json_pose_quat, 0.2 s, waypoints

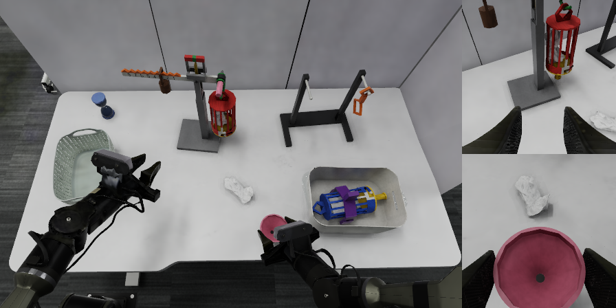R 182 -96 102, 71 38 -59, 44 -90 -6, 70. L 295 192 244, 78 -42 -46, -47 -88 0, 33. Camera -1 11 857, 46 0 -89, -1 -100 0
{"right": {"position": [0.182, -0.096, 0.102], "rotation": [0.126, -0.872, -0.189, -0.433], "gripper": 0.070}, "left": {"position": [0.295, 0.192, 0.244], "rotation": [0.125, 0.830, -0.209, 0.502], "gripper": 0.033}}

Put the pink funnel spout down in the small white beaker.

{"right": {"position": [0.184, -0.095, 0.093], "rotation": [0.119, -0.867, -0.198, -0.442], "gripper": 0.029}, "left": {"rotation": [0.125, 0.829, -0.209, 0.503], "gripper": 0.034}}
